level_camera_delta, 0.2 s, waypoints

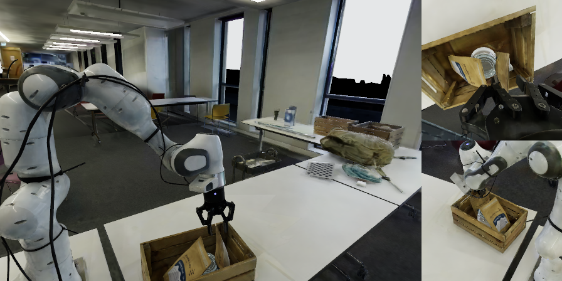R 41 525 675, 14 98 -18, 98 -11 15, 47. Camera 724, 1 28 96, 100 -3 0

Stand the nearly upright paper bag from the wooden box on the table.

R507517496501500499499
